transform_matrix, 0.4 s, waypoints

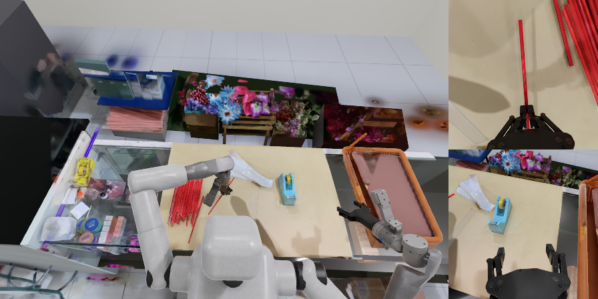R 250 -454 254, 75 27 -60, 33 -94 0, 72. L 388 41 47, 0 0 -100, 53 85 0, 4. Camera -90 37 1126, 57 0 -82, 2 -100 1
right matrix: 0.568 0.330 0.754 0.250 0.196 -0.944 0.265 -0.454 0.799 -0.003 -0.601 0.254; gripper: 0.072
left matrix: -0.849 0.529 0.000 0.388 0.529 0.849 0.004 0.041 0.002 0.004 -1.000 0.047; gripper: 0.004

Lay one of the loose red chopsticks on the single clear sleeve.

left matrix: -0.954 0.298 0.032 0.353 0.297 0.954 -0.029 -0.076 -0.039 -0.018 -0.999 0.044; gripper: 0.000
